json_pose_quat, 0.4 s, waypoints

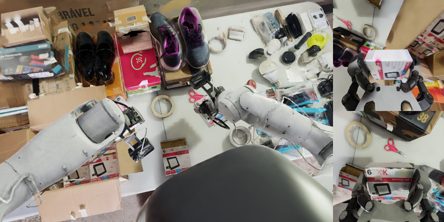R 395 -245 137, 41 6 -91, 18 -98 1, 116. L 406 73 247, 12 -14 -98, -21 96 -17, 113. Camera 184 26 1061, 25 -12 -96, -42 -91 0
{"right": {"position": [0.395, -0.245, 0.137], "rotation": [0.014, -0.973, -0.090, -0.210], "gripper": 0.116}, "left": {"position": [0.406, 0.073, 0.247], "rotation": [0.051, -0.110, 0.990, -0.078], "gripper": 0.113}}

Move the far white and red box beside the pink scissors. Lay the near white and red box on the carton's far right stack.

{"right": {"position": [0.396, -0.173, 0.074], "rotation": [0.030, -0.970, -0.169, -0.171], "gripper": 0.112}, "left": {"position": [0.414, 0.203, 0.239], "rotation": [-0.002, 0.122, 0.993, 0.000], "gripper": 0.109}}
